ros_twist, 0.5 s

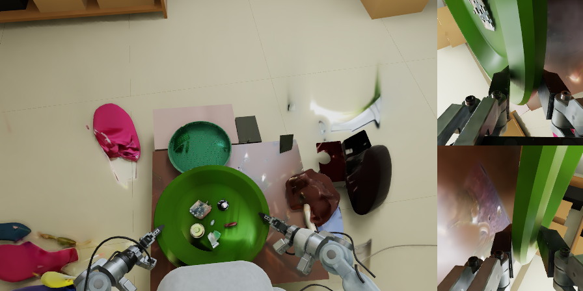R 354 -178 105, 64 61 -47, 12 52 84, 23. L 342 193 101, 66 -58 -47, -15 52 -84, 24. Camera 53 -8 1250, 47 -3 -88, -9 -100 -2

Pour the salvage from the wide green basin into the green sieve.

right_twist: {linear: {x: 0.071, y: 0.019, z: 0.023}, angular: {x: -0.01, y: 0.10, z: 0.02}}
right_gripper: {position: 0.000}
left_twist: {linear: {x: 0.062, y: 0.019, z: 0.022}, angular: {x: -0.01, y: 0.10, z: 0.02}}
left_gripper: {position: 0.000}
